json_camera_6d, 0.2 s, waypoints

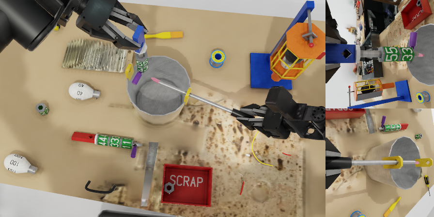R 215 20 934, -67 -6 74, 39 -88 28, 20. L -56 -150 755, 81 45 38, 38 -89 25, 30. Camera 1087, 0 -27 -96
{"right": {"position": [0.215, 0.020, 0.934], "rotation": [-0.634, -0.477, -0.609, 0.392, -0.877, 0.278], "gripper": 0.020}, "left": {"position": [-0.056, -0.150, 0.755], "rotation": [-0.449, 0.058, 0.892, 0.382, -0.890, 0.251], "gripper": 0.030}}

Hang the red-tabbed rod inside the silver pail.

{"right": {"position": [0.215, 0.021, 0.934], "rotation": [-0.634, -0.477, -0.609, 0.392, -0.877, 0.278], "gripper": 0.000}, "left": {"position": [-0.056, -0.150, 0.755], "rotation": [-0.446, 0.059, 0.893, 0.382, -0.890, 0.250], "gripper": 0.000}}
